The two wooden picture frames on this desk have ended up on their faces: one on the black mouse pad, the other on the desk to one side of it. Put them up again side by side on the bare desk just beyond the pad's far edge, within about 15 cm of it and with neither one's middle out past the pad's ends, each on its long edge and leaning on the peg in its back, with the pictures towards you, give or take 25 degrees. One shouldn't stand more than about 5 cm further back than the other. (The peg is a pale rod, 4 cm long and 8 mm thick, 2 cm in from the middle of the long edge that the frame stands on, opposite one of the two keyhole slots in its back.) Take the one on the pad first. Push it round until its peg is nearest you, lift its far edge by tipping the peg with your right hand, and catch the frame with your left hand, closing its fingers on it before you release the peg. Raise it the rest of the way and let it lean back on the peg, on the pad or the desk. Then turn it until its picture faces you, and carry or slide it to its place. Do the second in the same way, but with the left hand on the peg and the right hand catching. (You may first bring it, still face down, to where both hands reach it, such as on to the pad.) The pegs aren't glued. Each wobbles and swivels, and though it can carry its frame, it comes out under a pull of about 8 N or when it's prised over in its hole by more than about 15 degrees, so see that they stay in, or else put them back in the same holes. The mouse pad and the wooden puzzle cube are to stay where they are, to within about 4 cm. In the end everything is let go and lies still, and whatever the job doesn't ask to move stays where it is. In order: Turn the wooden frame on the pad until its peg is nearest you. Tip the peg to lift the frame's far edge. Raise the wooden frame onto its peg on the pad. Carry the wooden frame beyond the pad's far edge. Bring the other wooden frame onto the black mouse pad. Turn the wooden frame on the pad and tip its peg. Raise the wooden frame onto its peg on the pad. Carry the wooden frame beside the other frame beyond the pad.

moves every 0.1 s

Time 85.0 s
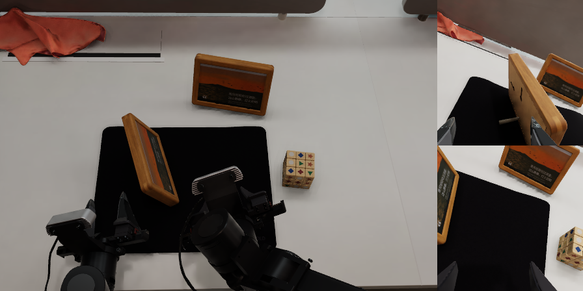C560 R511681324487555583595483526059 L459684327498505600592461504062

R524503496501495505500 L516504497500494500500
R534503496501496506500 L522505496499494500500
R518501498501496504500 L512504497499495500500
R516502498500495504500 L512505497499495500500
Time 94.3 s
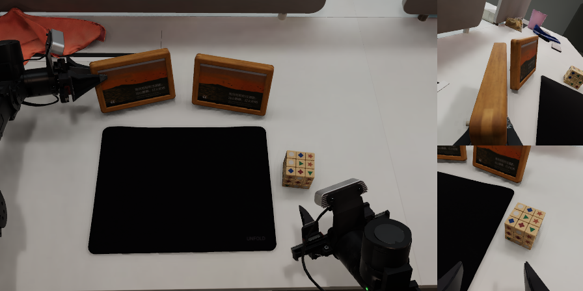C560 R550682321468547582594503535050 L449689403596507526527465410021

L501507492497504497490
L501507493496503497490
L501507494495503498490
L501506495495502499490
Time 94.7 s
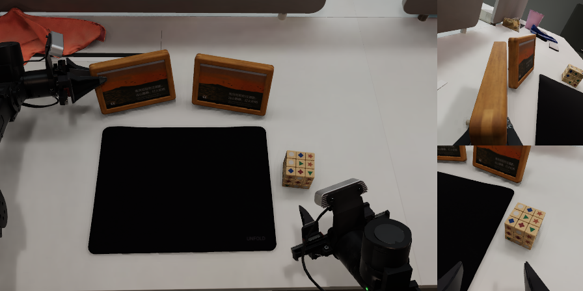C560 R550682321468547582594503535050 L449690402597506524525465410021

L501506495495502498490
L501505495496502498490
L501505495496502498490
L502505495496502499490
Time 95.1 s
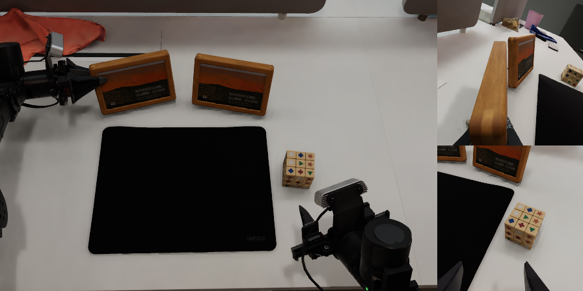C560 R550682321468547582594503535050 L449690402597506524524465410021

L502505495496502499490
L501504496496501499490
L501503497
L501503497
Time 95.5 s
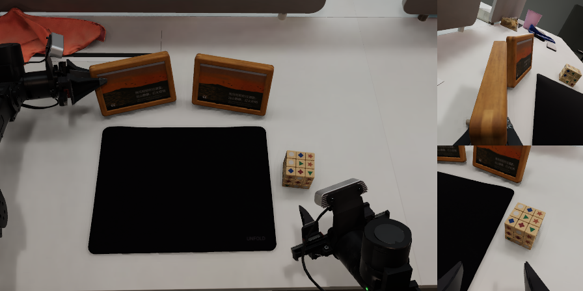C560 R550682321468547582594503535050 L449690402597505523523464410021

L501503498498501499536
L501503499498500500536
L500502500499500500530
L499499501501500500510
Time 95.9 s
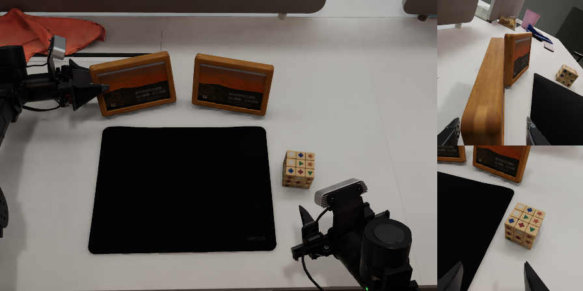C560 R550682321468547582594503535050 L450691401597505522522460411055

L498499502
L498498501
L498498501
hold
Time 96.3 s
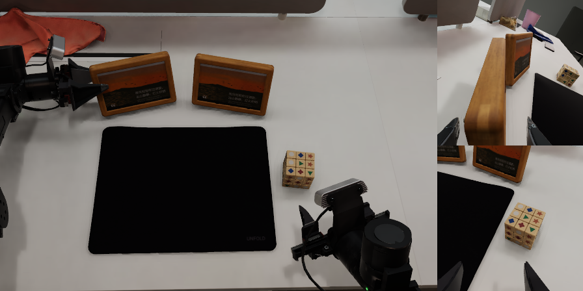C560 R550682321468547582594503535050 L450691401597505522523461411056

L497498500
L494498498
L481494495500498501500
L470490493501497502500
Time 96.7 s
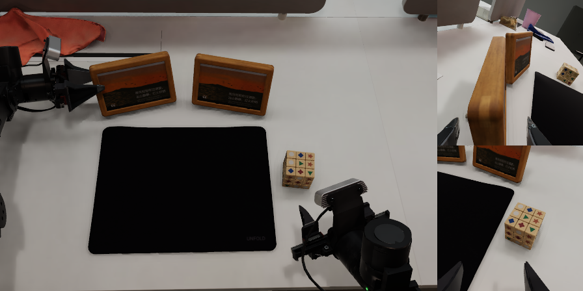C560 R550682321468547582594503535050 L446691400597506523524462411056

L465483487504493505500
L468478481508490506500
L482483487508492506500
L488482487510491507500
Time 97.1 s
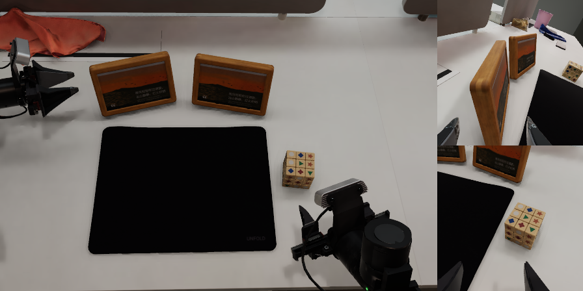C560 R550682321468547582594503535050 L435685394594510533535469411056

L488484479508488508500
L489485483507490507500
L486480484509489507500
L486483478508487508500
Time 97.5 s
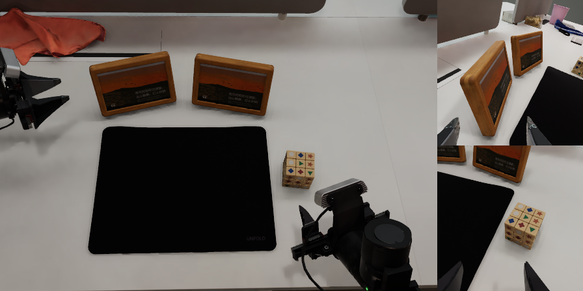C560 R550682321468547582594503535050 L431679385588514545547479414056

L489485483507489506500
L489483486507490506500
L489489486505490505500
L490489486505491505500
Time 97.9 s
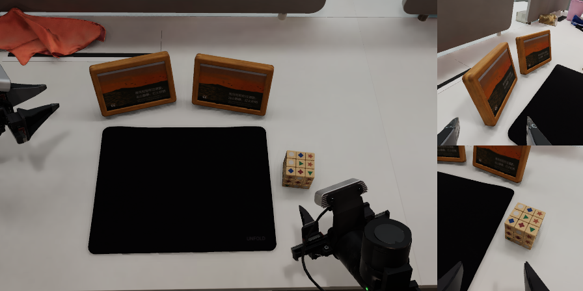C560 R550682321468547582594503535050 L428674377581516556558490419056

L491489490505492505500
L493493494503494504500
L495495495502495503500
L495496495502495502500
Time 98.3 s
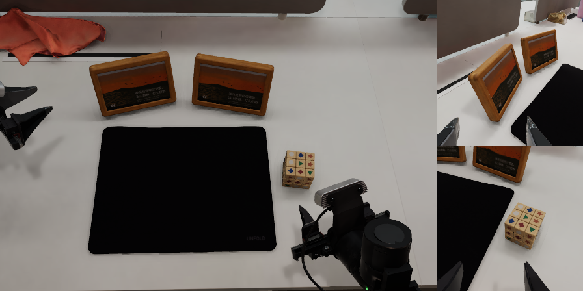C560 R550682321468547582594503535050 L426671374577517561562495422056

L495495495503496502500
L494494496503496503500
L495495496502495503500
L495496495501495502500
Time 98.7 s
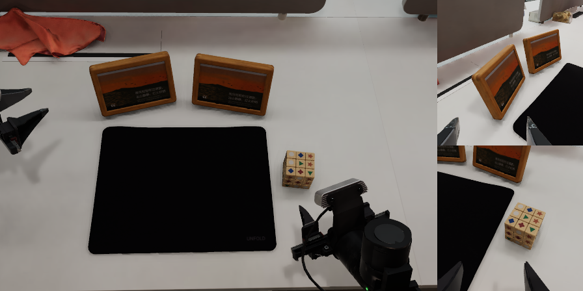C560 R550682321468547582594503535050 L425670372575517564565498424056

L496497497501496502500
L496498499501497501500
L497499501
L498499501
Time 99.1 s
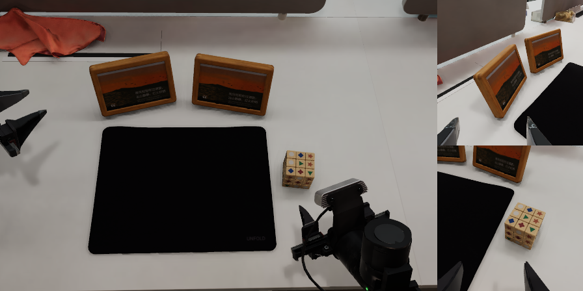C560 R550682321468547582594503535050 L424669371574517565566500425056

L498499501
L498499501
L499499501
hold
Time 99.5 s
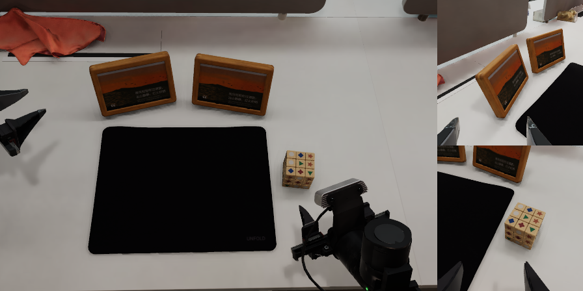C560 R550682321468547582594503535050 L424669371573518566567500426056

hold
hold
hold
hold
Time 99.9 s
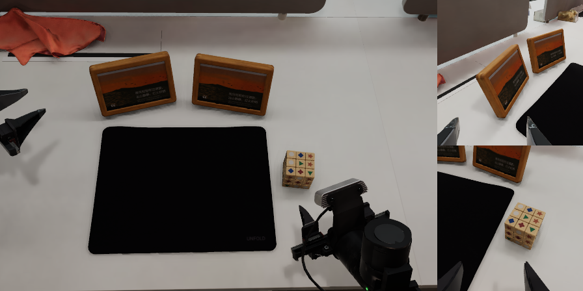C560 R550682321468547582594503535050 L424669371573518566567500426056

hold
hold
hold
hold
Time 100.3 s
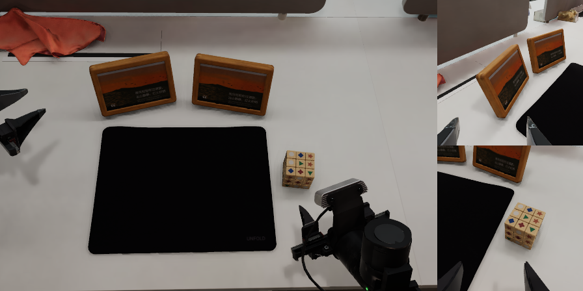C560 R550682321468547582594503535050 L424669371573518566567500426056

hold
hold
hold
hold
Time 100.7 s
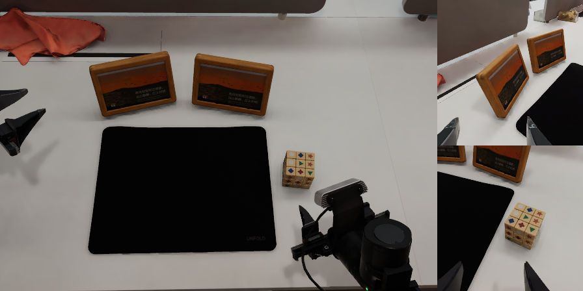C560 R550682321468547582594503535050 L424669371573518566567500426056

done
